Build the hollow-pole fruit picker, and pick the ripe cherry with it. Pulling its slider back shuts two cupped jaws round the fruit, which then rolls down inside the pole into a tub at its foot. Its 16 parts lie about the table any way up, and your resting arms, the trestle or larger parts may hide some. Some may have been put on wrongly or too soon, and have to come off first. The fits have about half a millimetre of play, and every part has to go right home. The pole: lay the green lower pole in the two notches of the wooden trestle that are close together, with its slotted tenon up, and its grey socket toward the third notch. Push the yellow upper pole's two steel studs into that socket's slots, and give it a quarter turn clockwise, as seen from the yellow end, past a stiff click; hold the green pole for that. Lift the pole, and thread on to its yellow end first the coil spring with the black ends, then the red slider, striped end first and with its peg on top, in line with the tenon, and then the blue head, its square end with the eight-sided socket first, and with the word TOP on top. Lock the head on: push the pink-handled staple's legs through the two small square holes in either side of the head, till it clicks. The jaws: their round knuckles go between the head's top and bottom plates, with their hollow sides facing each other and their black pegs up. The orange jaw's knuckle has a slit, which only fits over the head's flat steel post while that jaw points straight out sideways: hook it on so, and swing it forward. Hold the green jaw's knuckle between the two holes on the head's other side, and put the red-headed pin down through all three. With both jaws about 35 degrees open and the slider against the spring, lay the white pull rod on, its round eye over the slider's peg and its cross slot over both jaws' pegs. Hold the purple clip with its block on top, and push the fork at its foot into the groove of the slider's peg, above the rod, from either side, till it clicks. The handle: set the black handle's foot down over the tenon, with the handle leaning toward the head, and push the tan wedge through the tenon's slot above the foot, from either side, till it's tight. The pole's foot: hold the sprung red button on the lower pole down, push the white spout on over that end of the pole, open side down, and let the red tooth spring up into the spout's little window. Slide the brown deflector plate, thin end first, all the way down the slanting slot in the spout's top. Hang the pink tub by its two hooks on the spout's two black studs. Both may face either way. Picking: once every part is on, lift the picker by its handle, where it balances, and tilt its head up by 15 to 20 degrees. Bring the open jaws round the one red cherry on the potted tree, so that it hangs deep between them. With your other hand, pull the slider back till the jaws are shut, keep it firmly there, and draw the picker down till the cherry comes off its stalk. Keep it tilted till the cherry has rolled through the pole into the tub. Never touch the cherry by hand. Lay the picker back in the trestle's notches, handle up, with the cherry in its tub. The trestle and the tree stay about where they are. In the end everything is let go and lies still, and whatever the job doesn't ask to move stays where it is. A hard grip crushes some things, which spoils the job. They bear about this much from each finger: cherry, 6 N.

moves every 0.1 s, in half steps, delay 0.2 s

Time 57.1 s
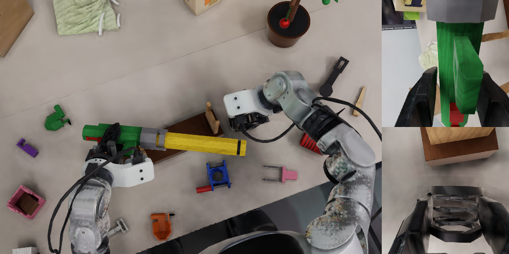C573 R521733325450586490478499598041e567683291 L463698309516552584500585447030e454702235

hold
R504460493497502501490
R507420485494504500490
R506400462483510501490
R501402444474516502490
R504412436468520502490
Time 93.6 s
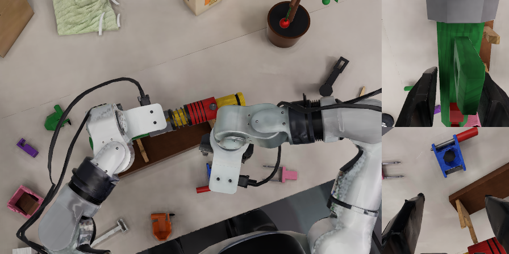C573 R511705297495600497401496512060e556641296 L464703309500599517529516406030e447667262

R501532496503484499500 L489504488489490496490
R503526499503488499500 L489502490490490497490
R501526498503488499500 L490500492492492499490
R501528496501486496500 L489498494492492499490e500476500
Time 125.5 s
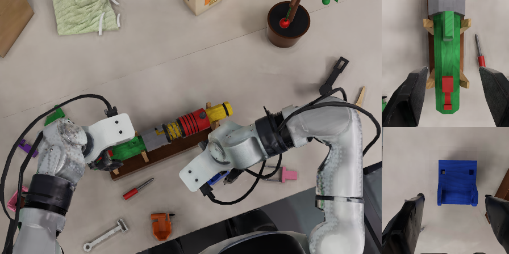C573 R510722295495600497442499581060e547652300 L460705302535593511537497407050e441655252

R497510503 L498504508
R499504504 L498500506
R499502504 L498500506
R497502503 L498500506
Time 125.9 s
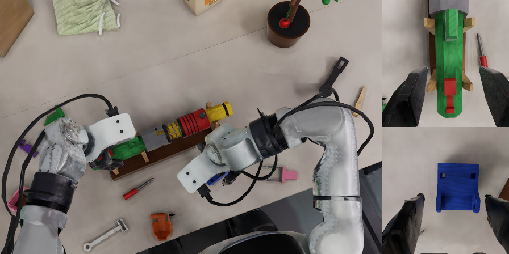C573 R510723295496600497442500582060e545653300 L460706302534593511537497407050e442656252

R497502503 L498500506
L499500504
L499500504
hold
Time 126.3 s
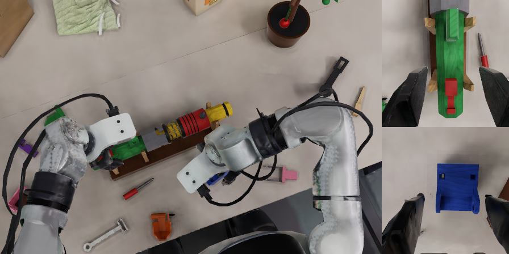C573 R510724295496600497442500582060e545653300 L460707302533594511536498407050e442656253

hold
hold
hold
hold
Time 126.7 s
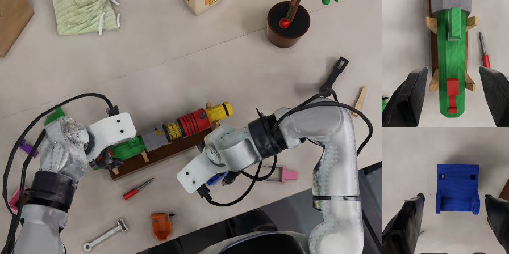C573 R510724295496600497442500582060e545654300 L460707303533594511536498407050e442656253

hold
R504516501503502499500 L504512506
R503530503 L506522508501498503500
R504534506503504499500 L506526508
R501528509 L503524505
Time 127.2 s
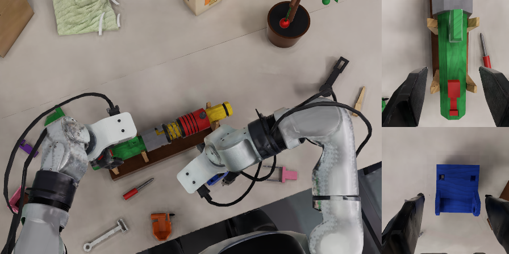C573 R510726295497600498443500582060e545655300 L461708304533594511536499407050e442657253

R500520506 L503520503502498501500
R499516504 L501516503
R499514502 L504514501
R500516500 L504516499
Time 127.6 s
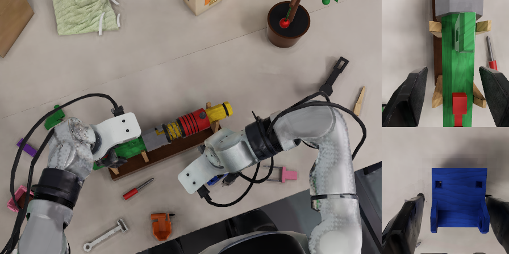C573 R510731296497600499444499583060e544659300 L461712305531594514538501407050e442659255

R500516500 L506518500
R500516500 L507516498
R499508502 L504510499
L501504498
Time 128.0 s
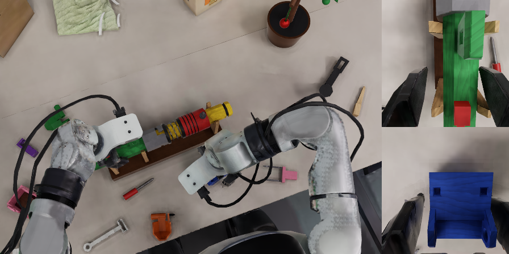C573 R510733296497600499444499583060e544660300 L462714305532594514537501407050e443660255

L501504496
L499502496
L499502496
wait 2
R500500500502502501460 L501502498498500499460
R500500500502502501460 L500500500498500499460
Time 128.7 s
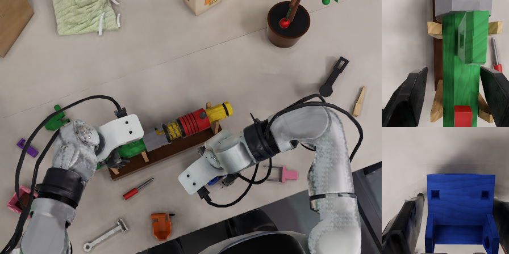C573 R510734296497600499444499583060e544661300 L462715305531594514538501407050e443660255

R500500500500502500460 L500500500500500500464
R499500496498500499462 L499500504502500501471
R499500497498500499461 L499500504502500501471
R499500497500500500461 L499500504502500501471
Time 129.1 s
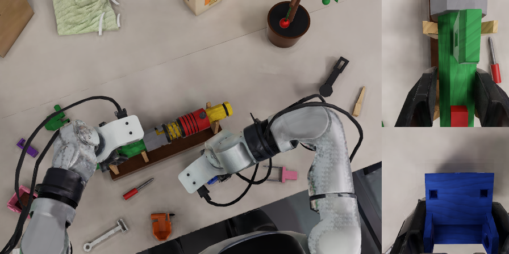C573 R510734297496600501444497583040e544661300 L462715304532594512537499407030e443660255

hold
hold
hold
hold
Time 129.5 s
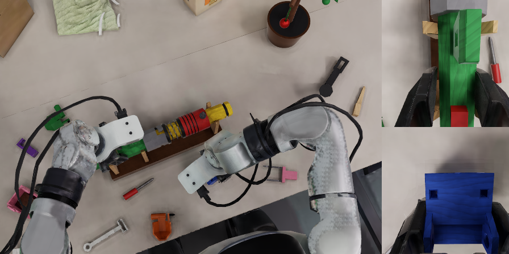C573 R510734297497600501444498583040e545660300 L462715304532594512537500407030e443660255

R510468514506500506490
R520436530513500513490
R531438546521498519490
R535458549526496523490
R524482535520494517490
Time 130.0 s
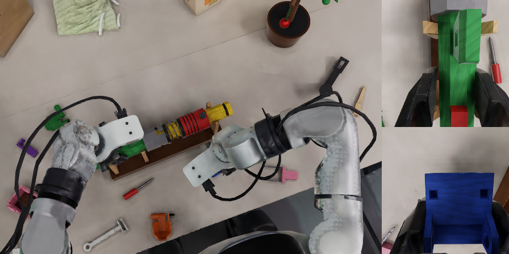C573 R514726302491599507447489584040e551656300 L462715304532594512537500407030e443660255

R524484542524492518490
R530484552526494523490
R528488545522496518490
R522488541524492518490
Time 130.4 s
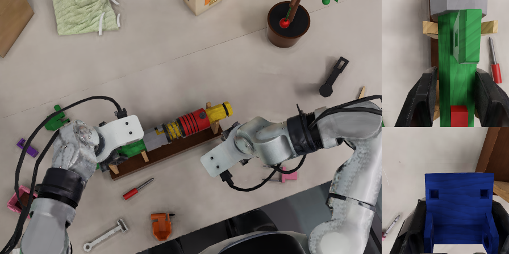C573 R520722311479595522450470581040e563652297 L462715304532594512537500407030e443660255

R528486551527492521490
R526488542522496518490
R522486543524494518490
R526484550529494522490
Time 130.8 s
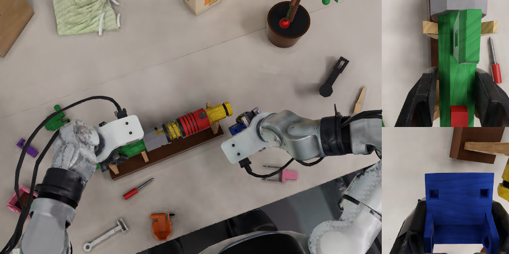C573 R526720319468588534454454576040e573651291 L462715304532594512537500407030e443660255

R530482556536496526490
R519484550538494527490
R509484539538494527490
R505484535538496527490
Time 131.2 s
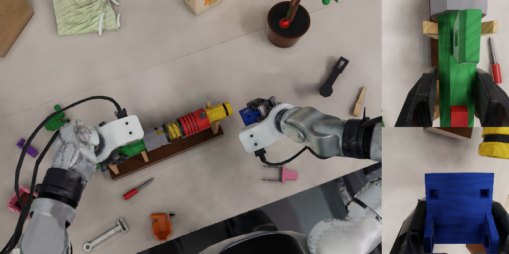C573 R530718327455575548461435565040e579652286 L462715304532594512537500407030e443660255

R498486527538496525490
R494488523538496525490
R489490515539496523490e504534499
R486490512539496523490e503540503
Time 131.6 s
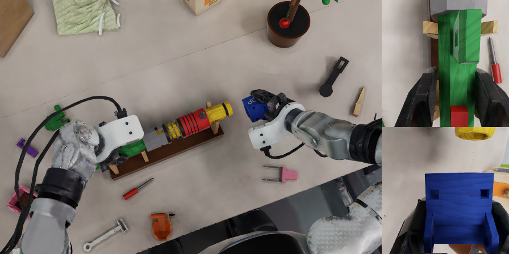C573 R530716333444555562473417549040e581656285 L462715304532594512537500407030e443660255

R481484513543496524490
R475476517544496525490
R482484511539498523490
R487486508536498520490
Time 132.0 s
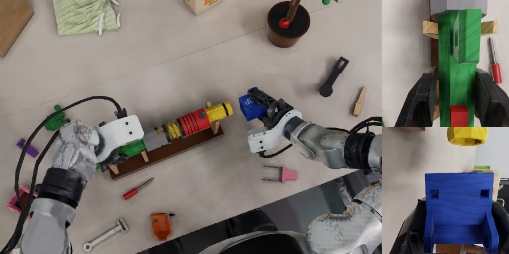C573 R527715334436531570485405529040e581663286 L462715304532594512537500407030e443660255

R491490508529498516490
R491490508529498516490
R490490505530498516490
R491492503527498513490
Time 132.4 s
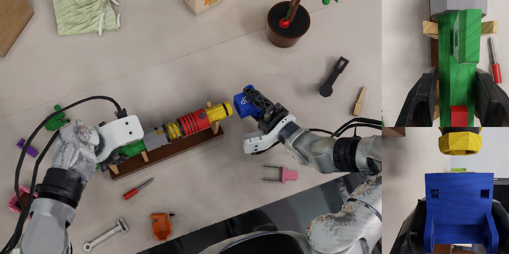C573 R524714336433511574497401512040e578670288 L462715305532594512537500407030e443660255

R497492503519500506490
R501494503510500503490
hold
hold
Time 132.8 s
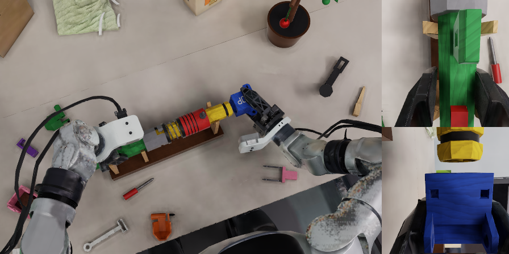C573 R522713336433498574503400500040e576674288 L462715305532594512537500407030e443660255

hold
R499500496
hold
hold
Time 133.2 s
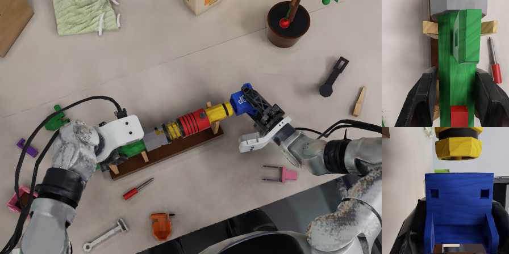C573 R522713336433498574503400500040e576674288 L462715305532594512537500407030e443660255

hold
hold
R494500498500492500490
R489500496499484502490
R490500499500484500490
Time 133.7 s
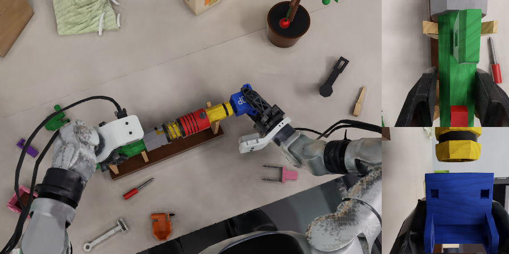C573 R522713336432497573504400500040e576674288 L462715305532594512537500407030e443660255

R494500500500490500490
hold
hold
hold
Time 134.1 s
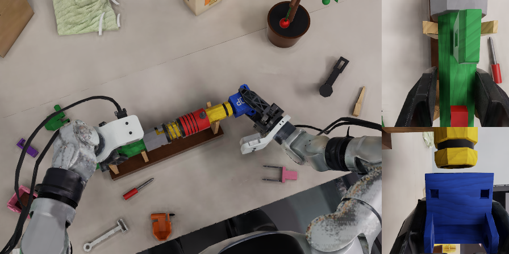C573 R521713335427497568505400500040e576674289 L462715305532594512537500407030e443660255

hold
R497500501501500498508
hold
R496500499
R493500496
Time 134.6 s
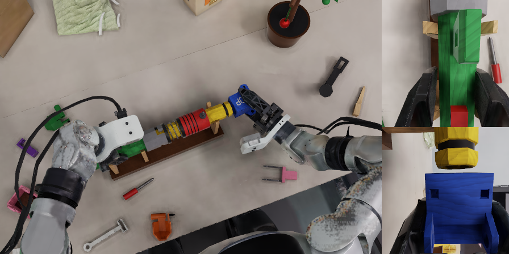C573 R521713336427497568504400500040e576674289 L462715305532594512537500407030e443660255

R493500496
R492500498
R492500498
R494500498
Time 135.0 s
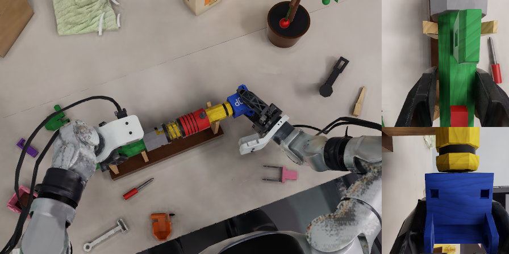C573 R520713335427497568504400500040e576674289 L462715305532594512537500407030e443660255

R494498498
R492498498
R492498498
R492500498
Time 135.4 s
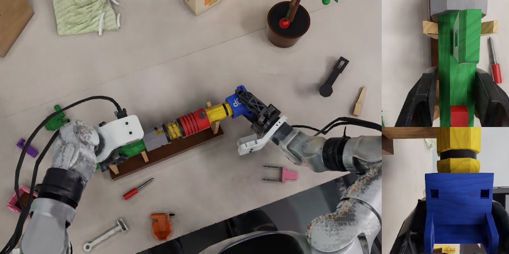C573 R519713335427497568503400499040e575674289 L462715305532594512537500407030e443660255

R489500494
R485500493
R483500493
R483502493
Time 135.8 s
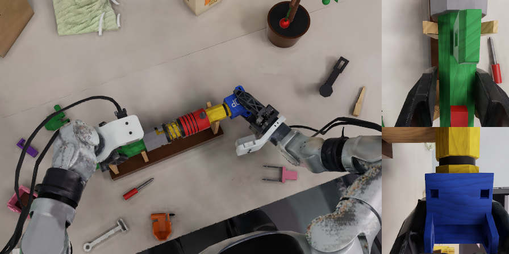C573 R518713334427497568503400499040e575674289 L462715305532594512537500407030e443660255

R480502491
R477502488
R473502485495498503500
R470502484493496502500
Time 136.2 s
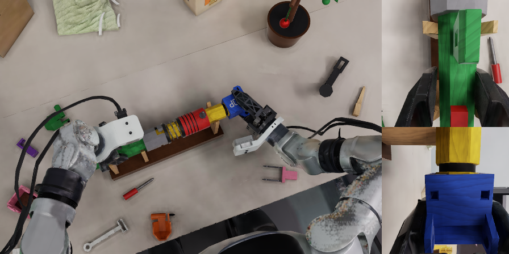C573 R517713335428496570502400497040e575675289 L462715305532594512537500407030e443660255

R500500500500500500500
R500500500500500500500
R497500497
hold
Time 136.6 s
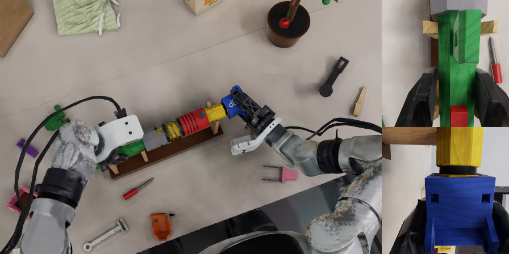C573 R516713334429497570501400497040e574675290 L462715305532594513537500407030e443660255

hold
R493502496497496503500
R488502492494492504500
R487502494494492504500
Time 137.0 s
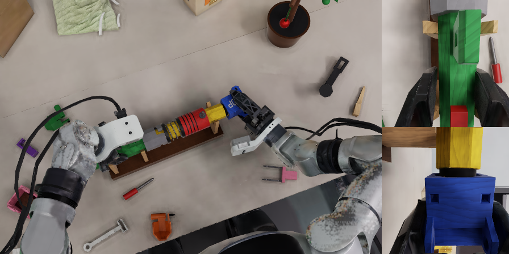C573 R516713335429497570501400497040e574675290 L462715305532594513537500407030e443660255

R484502491497494503500
R482500490
R478500489
R475502486
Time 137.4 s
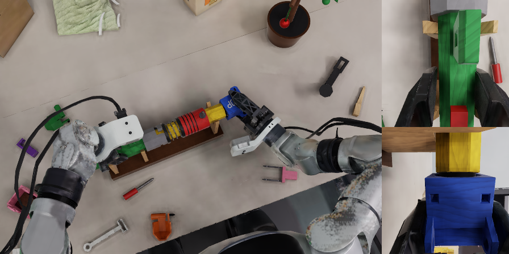C573 R516713334428497569502400498040e574675290 L462715305532594513537500407030e443660255

R475502486495496503500
R500500500500500500500
R500500500
R496500499
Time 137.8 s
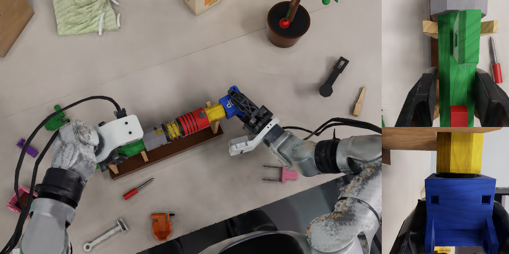C573 R515713335429497571500400496040e574675290 L462715305532594513537500407030e443660255

hold
R496500499
R498500499
R500500500
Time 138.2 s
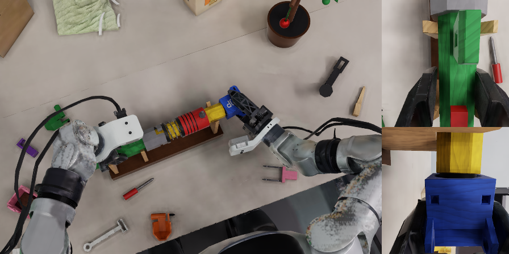C573 R515713335429497570501400496040e574675290 L462715305532594513537500407030e443660255

hold
hold
hold
hold
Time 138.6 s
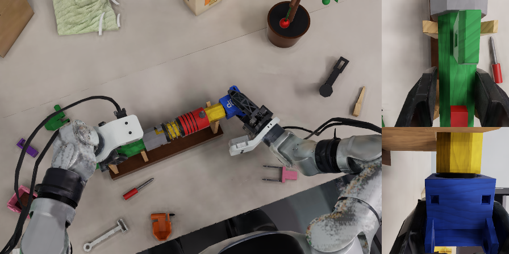C573 R515713335429497570501400497040e574675290 L462715305532594513537500407030e443660255

R495500496499498502500
R490500492497496503500
R484500491494494504500
R486500491494494504500
R480500489496494505500
R475500486496494505500
R475500486497496503500
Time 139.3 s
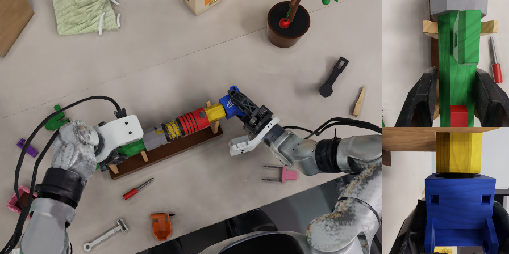C573 R515713335428497570502400497040e574675290 L462715305532594513537500407030e443660255

R475500486497496503500
R477500486494494504500
R478502484494492506500
R478502484494492506500
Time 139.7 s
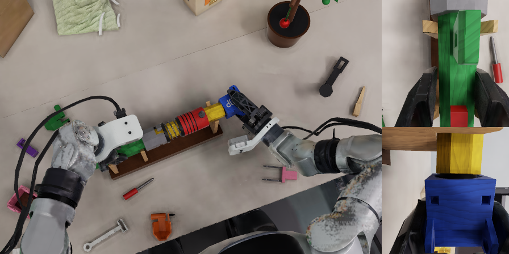C573 R515713335429497571500400496040e573676290 L462715305532594513538500407030e443660255

R478500484494492506500
R478500484494494506500
R478502484494492506500
R478500484494492506500
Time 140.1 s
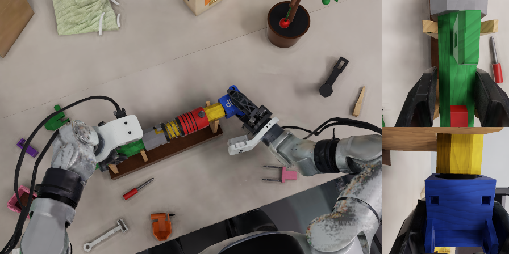C573 R515713335429497571500400496040e573676290 L462715305532594513538500407030e443660255

R483500486494498504500
R489500490497504503500
R494500492497510503500
R500500494499512504500
R503500497499514502500
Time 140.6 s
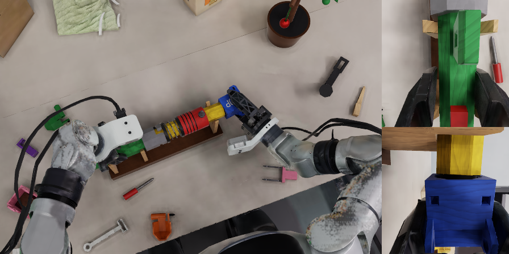C573 R515713335432497573500400496040e573676290 L462715305532594513538500407030e443660255

R509500499500516500500
R506500500500510500500
R504500499497506501500
R504502501
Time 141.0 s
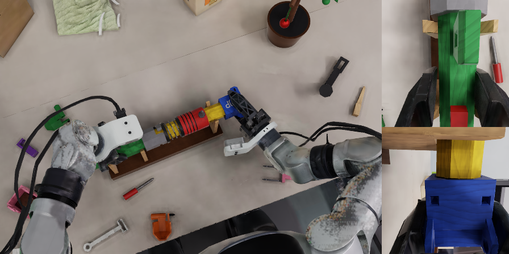C573 R516713334437497577500400496040e573677290 L462715305532594513538500407030e443660255

hold
hold
hold
hold
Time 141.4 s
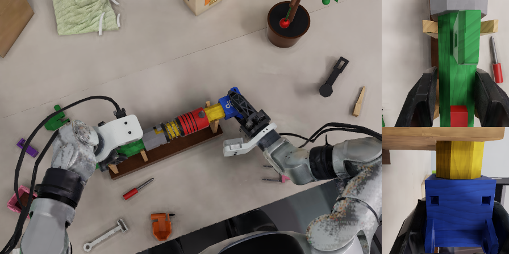C573 R516713334437497578500400496040e573678290 L462715305532594513538500407030e443660255

hold
R498498499
R493500496
R489500494
R487500494
R486500491
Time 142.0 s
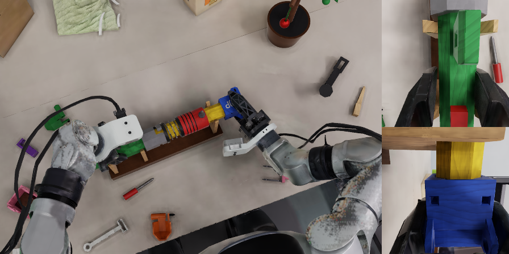C573 R516713334438497579500400496040e573678290 L462715305532594513538500407030e443660255

R482500490
R481502488
R477502486
R475502486497494503500
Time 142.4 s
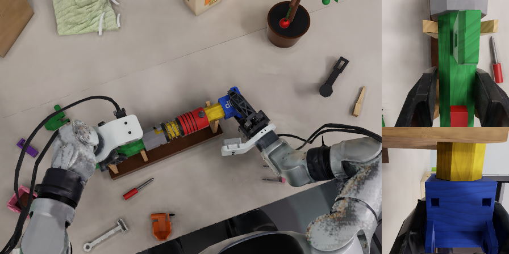C573 R516713335440497580499400495040e572678290 L462715305532594513538500407030e443660255

R474502483497494503500
R474500483497492503500 L504500499
R500500500500500500500
hold
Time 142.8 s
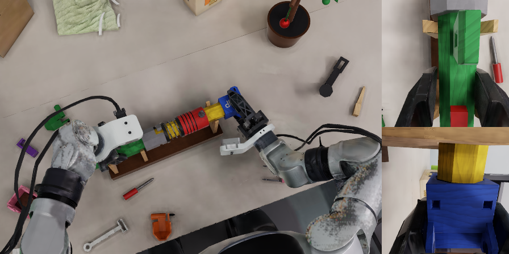C573 R516713335442497581497400494041e571679290 L462715305532594513538500407030e443660255

R496500499
R496500499
R496500499
R497498497
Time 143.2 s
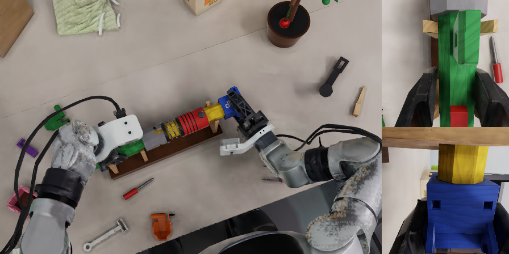C573 R516713335441497581498400494041e571679290 L462715305532594513538500407030e443660255

R499498496
R497498495
R498496493
R496498494
R492498493
